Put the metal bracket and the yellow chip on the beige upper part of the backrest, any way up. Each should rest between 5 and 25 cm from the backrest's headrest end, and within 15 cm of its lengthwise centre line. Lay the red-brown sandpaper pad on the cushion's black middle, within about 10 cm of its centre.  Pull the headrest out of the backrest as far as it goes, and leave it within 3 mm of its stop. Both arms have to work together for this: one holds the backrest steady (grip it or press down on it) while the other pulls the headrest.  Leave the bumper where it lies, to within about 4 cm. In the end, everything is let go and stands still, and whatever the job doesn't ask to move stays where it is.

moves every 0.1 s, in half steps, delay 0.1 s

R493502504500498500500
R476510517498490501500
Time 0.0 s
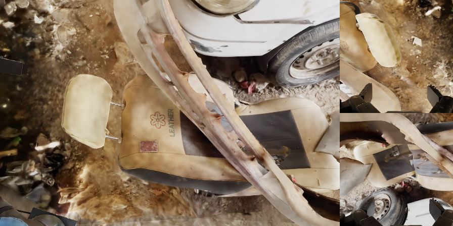C565 R596622280512588545403500526087 L405618332513587547404500527087

R449520535496478501500
R422530549495466504500
R394538559493456504500
R370546561490448503500
R350552556490444503500
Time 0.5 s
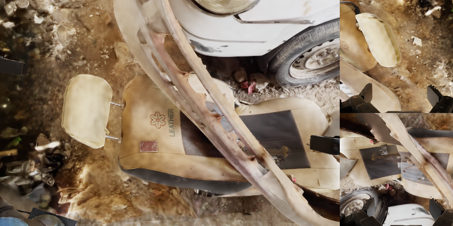C565 R579628290500590543400498503087 L405618332513587547404500527087

R334556546490442501500
R326558532490440501500
R322558518489440499500
R331554504490444501500
R346550493489452499500
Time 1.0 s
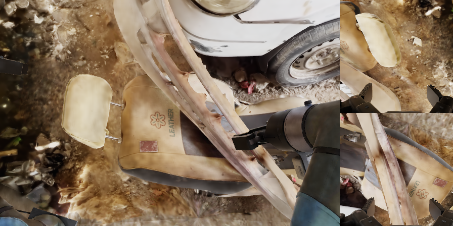C565 R541640298481593531410496458087 L405618332513587547404500527087

R371542484491460498500
R400534482495468497500
R438520486498480499500
R474510495498490501500
R496502499
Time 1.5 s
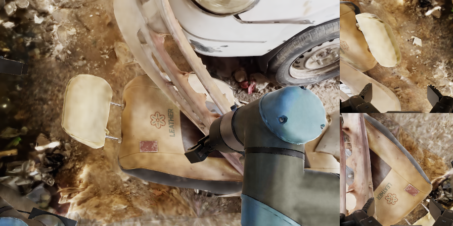C565 R517648295475595520424494436087 L405618332513587547404500527087

hold
hold
hold
R494506510499494498500
R477532529499478498500
R452572553497454497500
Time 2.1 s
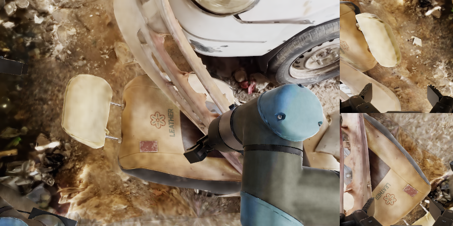C565 R516649296475595519426494433087 L405618332513587547404500527087

R426614570493434498500
R402650573491420496500
R387676565491414498500
R381686543492414500500
R391680524492422502500
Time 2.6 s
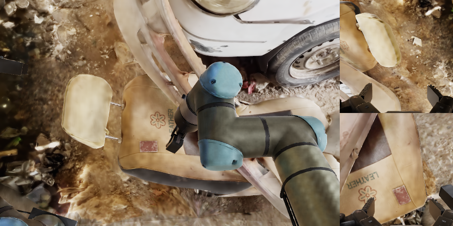C565 R496680310472596498473490404087 L405618332513587547404500527087

R408654507495438504500
R439602498497460503500
R472546497499482502500
R492510500
hold
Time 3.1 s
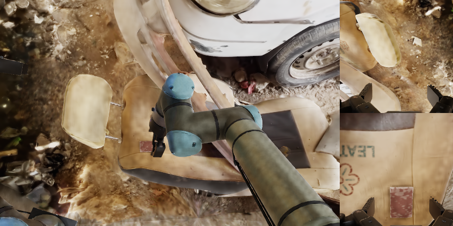C565 R481705312473595485510487401087 L405618332513587547404500527087

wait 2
L502502501498502501500
L513508509495508505500
L526518518491516511500
L539528527485526514500
L549540534478534519500
L559552542474542520500
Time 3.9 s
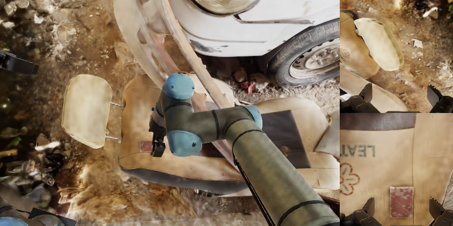C565 R481705312473595485510487401087 L410622335512591539408496539087

L567562548470548521500
L574574550467554517500
L577584551463556517500
L576596549461558515500
L577604547460558511500
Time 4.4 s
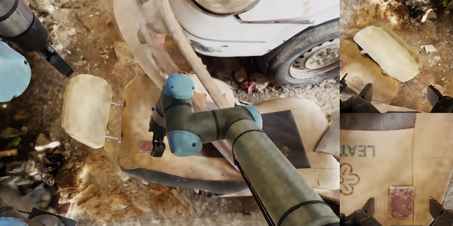C565 R481705312473595485510487401087 L426638346508599511432498573087

L574612544458558505500
L573616540459556501500
L568620535460554497500
L560618529461550494500
L554614522462544492500
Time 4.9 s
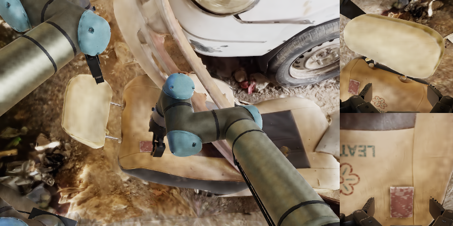C565 R481705312473595485510487401087 L443664356502597476470524592087

L545606519466538491500
L539594512470530490500
L529578508476524490500
L520558505481518493500
L511536503490510494500
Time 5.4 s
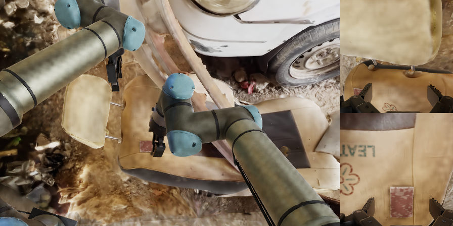C565 R481705312473595485510487401087 L452686359499588453497547588087

L505516503495504497500
L501504502
L500502500
hold
hold
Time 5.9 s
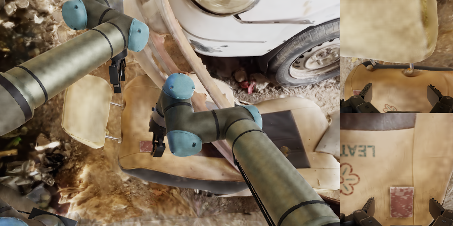C565 R481705312473595485510487401087 L453689359499587450501550587087

R493508498499504496472 L498510499500500500460
R486516496498508492472 L495520495500500500460
R484520494498508492474 L492528494500500500460
R486518496496506495490 L492528494500500500460
R493512496 L495518497500500500460
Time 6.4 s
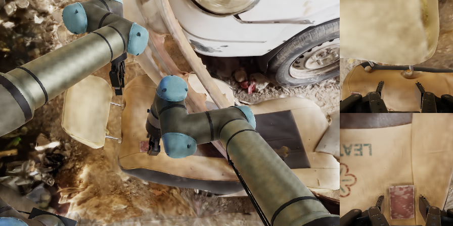C565 R479708311476596485505485401059 L452693358499587450501550587048

R495510497 L495516497500500500460
R497510497 L495516497500500500472
R496512495 L495518495500500500488
R498508494 L495518497
R499506496 L495516497
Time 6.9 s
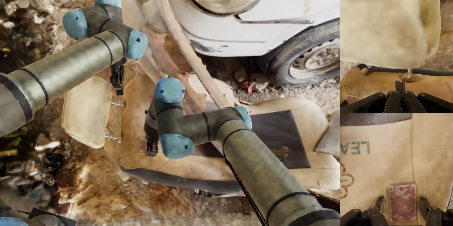C565 R478710311476596484504485401060 L451696358500587450501550587000

R499504496 L495516497
R499504496 L495514497
R499504496 L495512497
R499504496 L497512497
R499504496 L497512497
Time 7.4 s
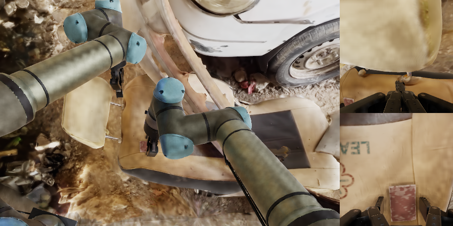C565 R477710311476596484504485401060 L451699357500587450501550587000

R499504496 L498510499
R501504496 L498508499
R501504496 L498508499
R499504496 L496508499
R499504496 L496508499
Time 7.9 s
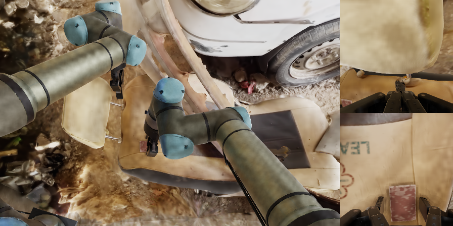C565 R477710311476596484504485401060 L450701357500587450501550587000

R499504496 L498506499
R501504496 L498506499
R501504496 L498506499
R501504496 L498508499
R499504496 L498508499
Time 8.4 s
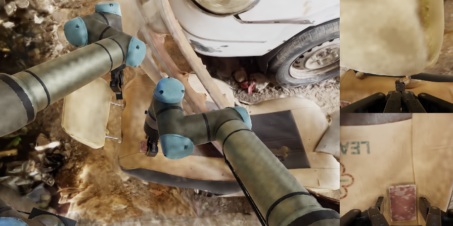C565 R477710311476596484504485401060 L450702356500587450501550587000

R499504496 L498508499
R501504496 L497506497
R501504496 L497508497
R501504496 L498506499
R501504496 L498504501
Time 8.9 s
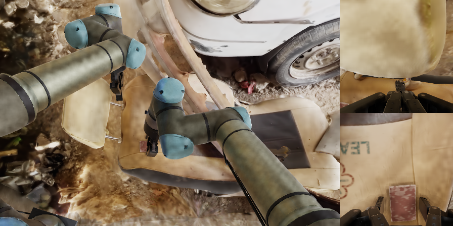C565 R477710311476596484504485401060 L450703356500587450501550587000

R501504496
R499504496
R501504496
R501504496
R501504496
R501504496
R501504496
R501504496
R501504496
R501504496
R501504496
R501504496
R501504496
R499506496
R499508496
R499508496
R499506496
R500506494
R500506494
R500506494
R501506496
R501506496
R501506496
R500506494
R500506494
R501506496
R501506496
R501506496
R500506494
R500506494 L492496500
R501506496 L485490500
R501506496 L479486500
R501506496 L480484502
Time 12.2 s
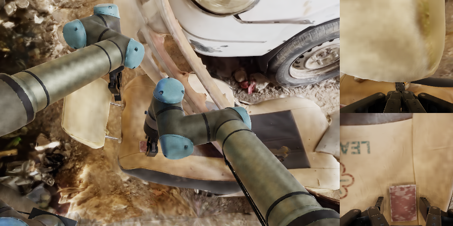C565 R477710311476596485504485401060 L448703356499587450501550587000

R500506494 L480486502
R500506494 L480484502
R501506496 L480484502
R501506496 L475482501
R500506494 L480486502
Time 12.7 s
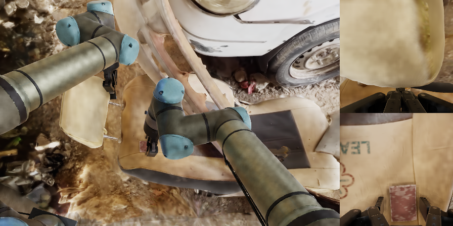C565 R477710311476596485504485401060 L444701356500587450501550587000

R500506494 L482486501
R501506496 L485490500
R501506496 L485488500
R501506496 L490492501
R501506496 L492494500
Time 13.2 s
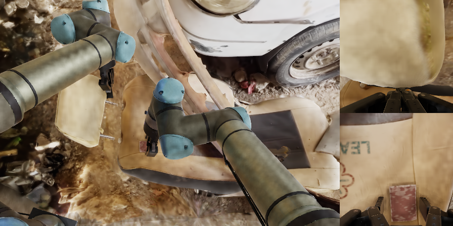C565 R477710311476596485504485401060 L442699356500587450501550587000

R501506496 L494496500
R501506496 L494496500
R501504496 L494496502
R501504496 L494496502
R501504496 L494496502
R501506496 L494496500
R501506496 L494496502
R501506496 L494496502
R501506496 L494496502
R501506496 L494496500
R501504496 L494496502
R503504495 L494496500
R503506495 L492494500
R501506496 L492494500
R500506494 L492494500
R501504496 L492494500
R503504495 L492496500
R503504495 L492496500
R503504495 L492496500
R502504493 L492496500
R502506493 L492496500
R503504495 L492496500
R503504495 L492496500
R503504495 L492496500
R502506493 L492496500
R502506493 L492496500
R503500495 L502496501
R505496496 L513496503
R505496496 L515488508
R503498497 L516482512
R501500498500500500460 L513476515
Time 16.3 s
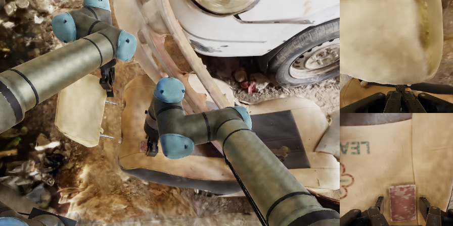C565 R478710311476596484504485401060 L443697357499587450501550587000

R501500498500500500460 L513476515
R501500496500500500460 L511476516
R500502492498500499460 L510476514
R500502492498500501460 L507484510
R500502494498500501460 L507486509
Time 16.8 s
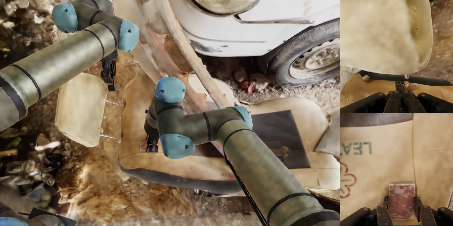C565 R478709312476596485504486401040 L445692361499587450501550587000

R500502494498500501460 L507484509
R500502494 L507482509
R503492495 L505480511500500500517
R506482498 L506478513500500500517
R506472500 L504474515500500500533
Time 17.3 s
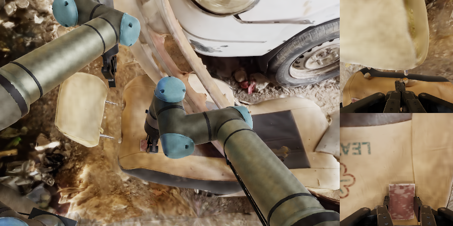C565 R478708311476596484504485401040 L446689363499587450501550587008

R508468506 L502474514500500500520
R507468504 L502474514500500500534
R510470506 L502474514500500500520
R505480503 L503482510500500500516
R502490501 L501492504
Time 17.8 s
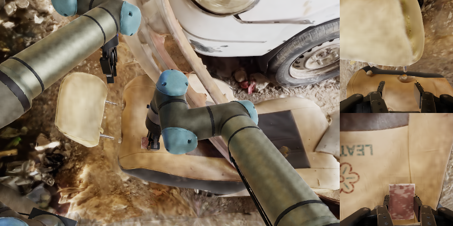C565 R479702312476596484504484401040 L446683366499587450501550587051

hold
hold
L498506523502496491500
L484520585507490467500
L457534666520480438500
L413534724538476419500
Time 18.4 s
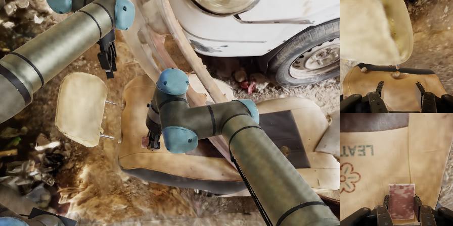C565 R480701312476596484504485401040 L445685375512587453504547588052

L371522737550476418500
L352508705553482431500
L382500637540488458500
L442498560520494482500
L485496514505498496500
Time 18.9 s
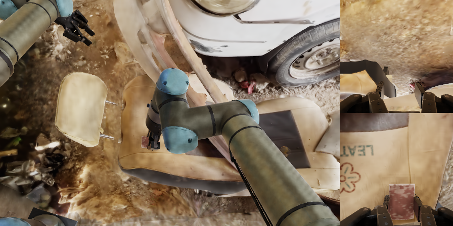C565 R480701312476596484504485401040 L419689418561578487506512599052

L500498500
hold
hold
L502496499
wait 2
L493528506502502499500
L471604514505506503500
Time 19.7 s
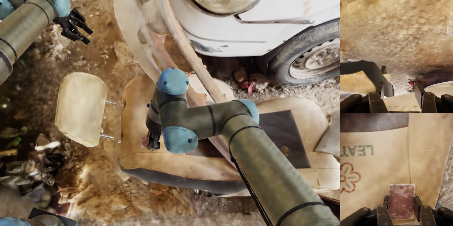C565 R480701312476596484504485401040 L418689419561578488506510599052

L440712517508510506500
L410808504509514510500
L434720495506510507500
L426744473507512509500
L414786443509514510500
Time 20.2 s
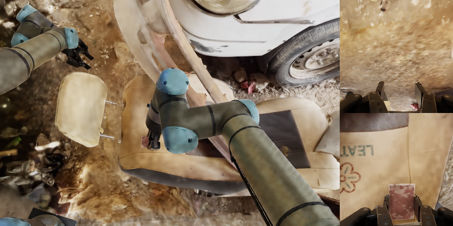C565 R480701312476596484504485401040 L405735421557582488513505599052

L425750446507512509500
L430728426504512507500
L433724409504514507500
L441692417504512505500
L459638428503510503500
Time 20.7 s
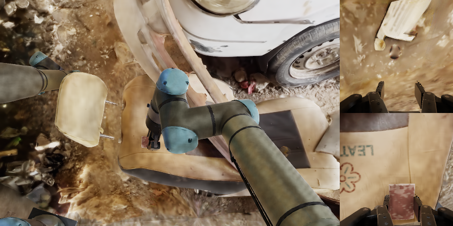C565 R480701312476596484504485401040 L387792405550586487524501597052

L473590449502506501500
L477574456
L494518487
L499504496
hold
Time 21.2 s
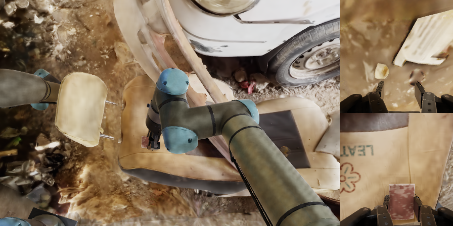C565 R480701312476596484504485401040 L383807396548586487527500596052

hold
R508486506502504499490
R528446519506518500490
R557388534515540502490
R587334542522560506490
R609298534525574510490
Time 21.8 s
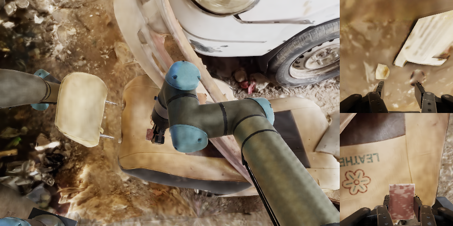C565 R486688316474596494488490401040 L383807396548586487527500596052

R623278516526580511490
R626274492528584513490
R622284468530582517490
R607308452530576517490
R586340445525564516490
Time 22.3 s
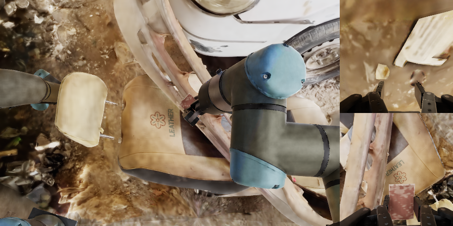C565 R513639316473590534431506428040 L383808396548586487527500596052

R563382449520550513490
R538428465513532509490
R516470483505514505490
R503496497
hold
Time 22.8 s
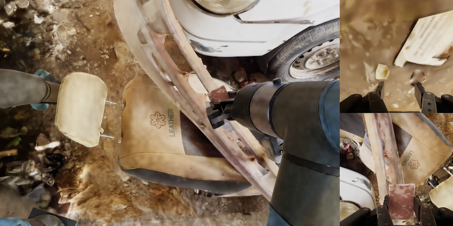C565 R524618308479583551413507452040 L383808396548586487527500596052

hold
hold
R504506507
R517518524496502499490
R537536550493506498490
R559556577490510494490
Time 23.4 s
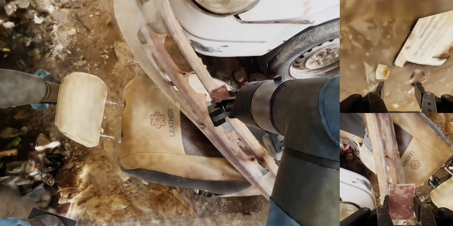C565 R526620310479584550412507453040 L383808396548586487527500596052

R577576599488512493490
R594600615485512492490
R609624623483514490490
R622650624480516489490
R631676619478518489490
